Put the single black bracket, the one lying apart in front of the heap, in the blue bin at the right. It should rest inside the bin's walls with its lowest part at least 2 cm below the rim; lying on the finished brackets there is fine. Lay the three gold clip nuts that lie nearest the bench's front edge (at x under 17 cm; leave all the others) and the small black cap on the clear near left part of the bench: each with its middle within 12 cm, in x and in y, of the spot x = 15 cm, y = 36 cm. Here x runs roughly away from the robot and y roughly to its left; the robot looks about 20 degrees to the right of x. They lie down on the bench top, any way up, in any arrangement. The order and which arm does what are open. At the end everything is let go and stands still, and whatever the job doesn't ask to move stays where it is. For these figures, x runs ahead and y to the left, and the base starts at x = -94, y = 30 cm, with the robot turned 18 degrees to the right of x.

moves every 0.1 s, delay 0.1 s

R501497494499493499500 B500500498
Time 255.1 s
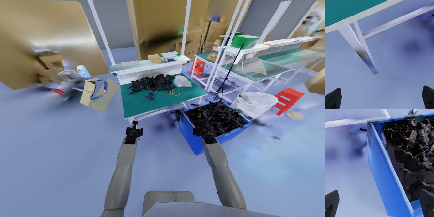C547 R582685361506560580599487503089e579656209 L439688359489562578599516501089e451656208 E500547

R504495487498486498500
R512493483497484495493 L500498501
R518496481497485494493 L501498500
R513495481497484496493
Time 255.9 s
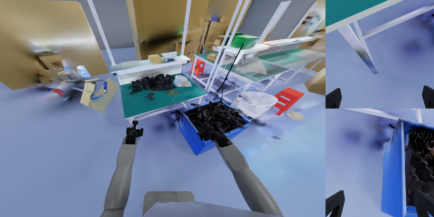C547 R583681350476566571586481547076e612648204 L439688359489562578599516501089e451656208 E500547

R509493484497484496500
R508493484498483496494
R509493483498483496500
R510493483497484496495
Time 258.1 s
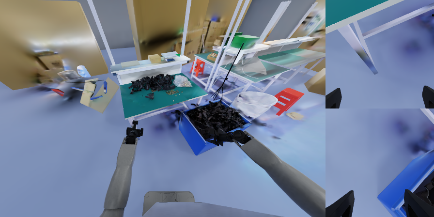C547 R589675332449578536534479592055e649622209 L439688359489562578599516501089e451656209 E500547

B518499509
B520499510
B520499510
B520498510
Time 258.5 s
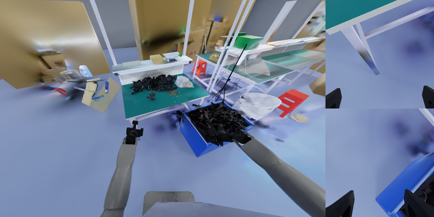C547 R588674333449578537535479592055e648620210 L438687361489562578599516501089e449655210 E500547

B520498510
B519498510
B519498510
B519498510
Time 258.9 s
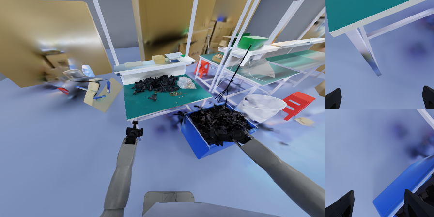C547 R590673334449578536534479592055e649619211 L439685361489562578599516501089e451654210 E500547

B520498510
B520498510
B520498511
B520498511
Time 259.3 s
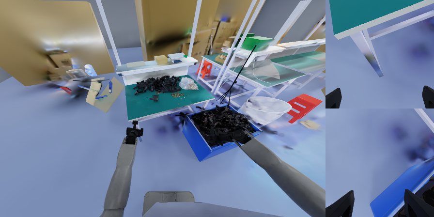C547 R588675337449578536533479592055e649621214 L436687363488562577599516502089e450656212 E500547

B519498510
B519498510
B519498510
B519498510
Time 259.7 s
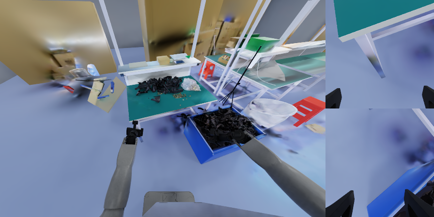C547 R588678332449578536534479592055e648624209 L437690360489562578599516501089e450659209 E500547

B520498510
B520498510
B520498510
B520498510
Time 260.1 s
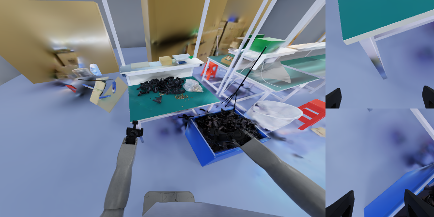C546 R588673335449578536534479592055e648620212 L437686362488562578599516502089e450655211 E500547

B519499510
B519499510
B519499510
B520499510
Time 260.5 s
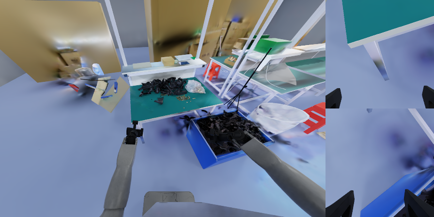C545 R592668335449578536534479592055e651615212 L441681362489562578599516501089e453649212 E500547

B520500510
B520500510
B520500510
B520500510
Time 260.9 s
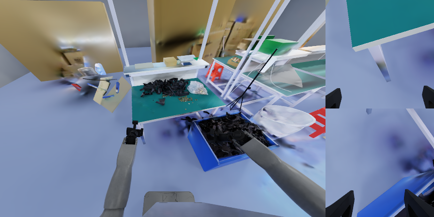C547 R589673334450578537535479591055e647619210 L438685363489562578599516500089e449654212 E500547

B520500510
B520500510
B519500510
B519500510
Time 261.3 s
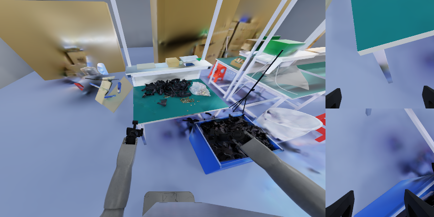C546 R589672332449578537535479592055e649618208 L439684360489562578599516501089e450653209 E500547

B519500511
B520500511
B520500510
B520500510
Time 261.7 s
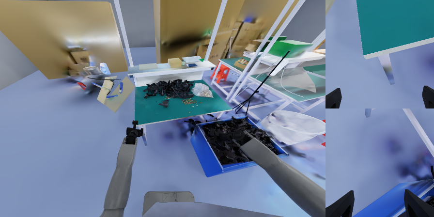C547 R589673333450578537535479591055e647619209 L438686362490562578599516500089e449654211 E500547

B520500510
B520500510
B520500510
B520500510
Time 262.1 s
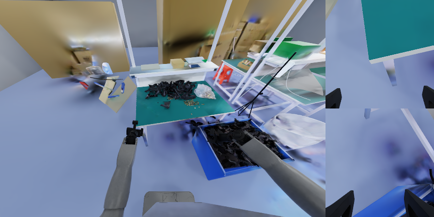C546 R590673336449578537534479592055e649619213 L439685364489562578599516501089e451654213 E500547

B520500510
B520500510
B520500510
B520500510
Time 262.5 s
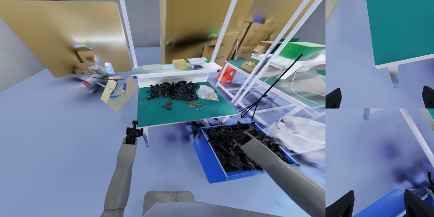C547 R590679335449578537535479591055e649626211 L440692363489562578599516500089e451661212 E500547

B519500510
B519499510
B519499510
B520499510
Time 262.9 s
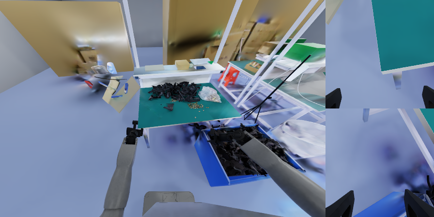C546 R587670336449578536534479592055e646616213 L436683364489562578599516501089e448651213 E500547

B520500510
B520500510
B520500510
B520500510
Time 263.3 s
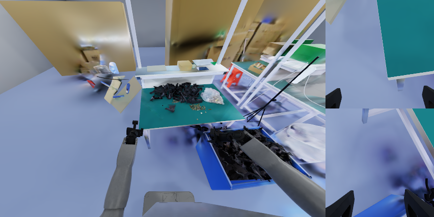C546 R590671337449578536534479592055e650617215 L438683365488562578599516502089e451652214 E500547

B520500510
B520500510
B520500510
B520500510
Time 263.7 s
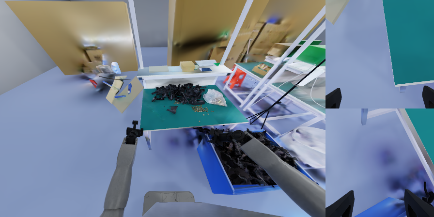C547 R588673335449578536534479592055e648619212 L438685363489562578599516501089e450654212 E500547

B520500511
B520500511
B520499510
B520499510
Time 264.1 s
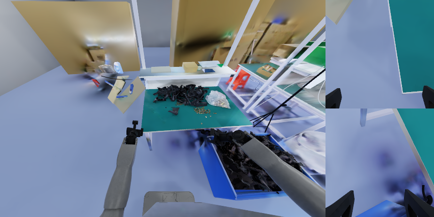C546 R588671335449578536534479592055e648617212 L437684363489562578599516501089e449652213 E500547

B520499510
B520500510
B520500510
B520500510
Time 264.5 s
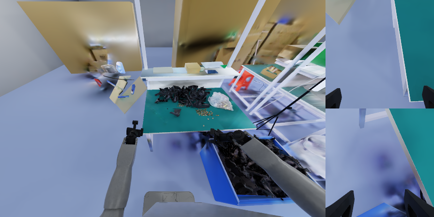C547 R588673332450578537535479591055e646620208 L437686362490562578599516500089e447655211 E500547

B520500510
B520500510
B520500510
B520499510
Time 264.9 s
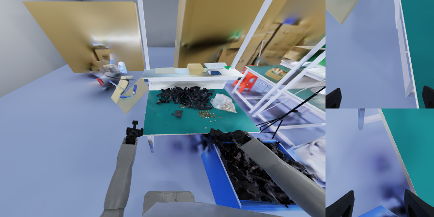C546 R589671335449578536534479592055e649618212 L438684362489562578599516501089e450653212 E500547

B520499510
B520499510
B520500510
B520500510
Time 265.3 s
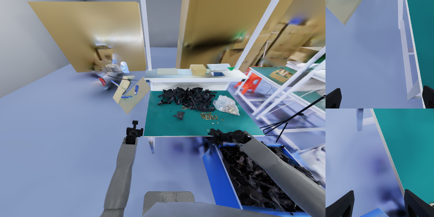C547 R585674333449578536534479592055e645621210 L434687360489562578599516501089e447656210 E500547

B520500510
B520500510
B520499510
B520499510
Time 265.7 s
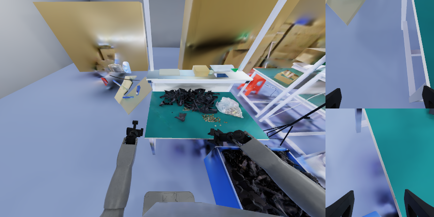C546 R583672332449578536534479592055e643618209 L432684359489562578599516501089e445653208 E500547

B520499510
B520500510
B520500510
B520500510
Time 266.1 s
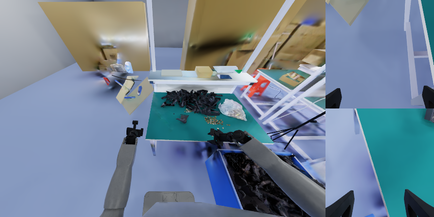C547 R589674333449578537534479592055e649621210 L439687361489562578599516501089e450656210 E500547

B519500510
B519499510
B519499510
B520499510
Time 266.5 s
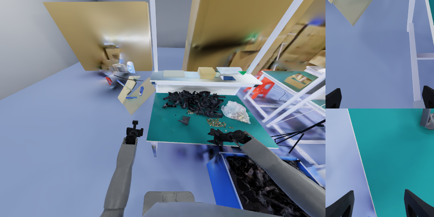C547 R591674336448578535532479592055e653621215 L439687360487562577599516503089e455655210 E500547

B520500510
B520500510
B520500510
B520499510
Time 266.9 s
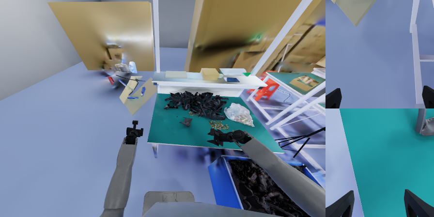C546 R585671332449578537535479591055e644618209 L434684361489562578599516501089e445652210 E500547

B520499510
B520499511
B520500511
B520500510
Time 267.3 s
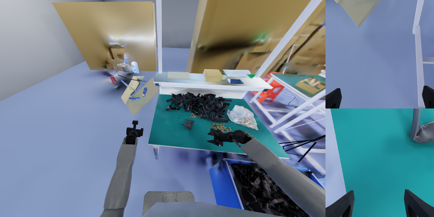C546 R591673335449578536534479592055e651620213 L440686362488562578599516502089e453655212 E500547

B520500510
B520499510
B520499510
B520499510
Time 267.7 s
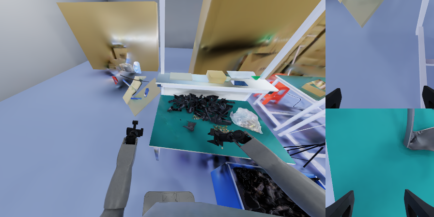C546 R589673337449578536533479592055e650620215 L438686364488562578599516502089e452654213 E500547

B520499510
B520500510
B520500510
B520500510
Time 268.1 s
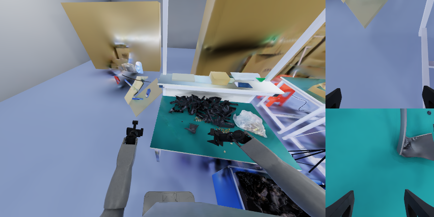C546 R589667339450578537535479591055e648614215 L439680368489562578599516500089e449649217 E500547

B520499510
B520499510
B520499510
B520499510
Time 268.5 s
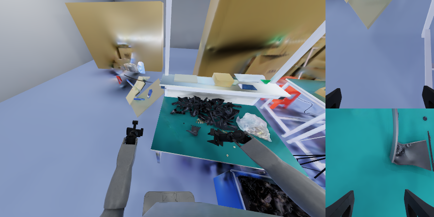C547 R587674334449578536534479592055e647620211 L436686362489562578599516501089e448655211 E500547

B520499510
B520499510
B520499510
B520500510
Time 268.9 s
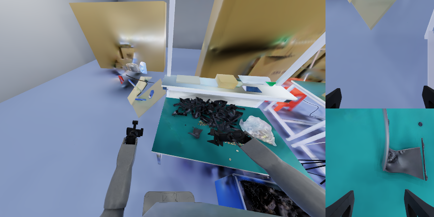C546 R590674334449578536534479592055e649620211 L439686362489562578599516501089e451655211 E500547

B515500507
B510500504
B506500502
hold
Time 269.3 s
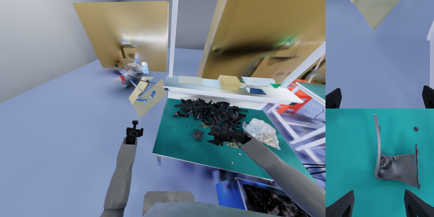C547 R591673332449578537535479592055e650620208 L440686360489562578599516501089e451655209 E500547

hold
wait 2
R492508504
R484516508501500499500
R476521512502500499500
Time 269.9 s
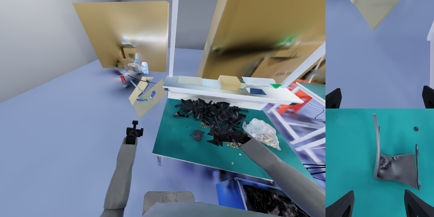C547 R589675332450578537534479592055e648621209 L440686360489562578599516501089e451655209 E500547

R473522514503500500500
R476522516
R478523517
R480524517
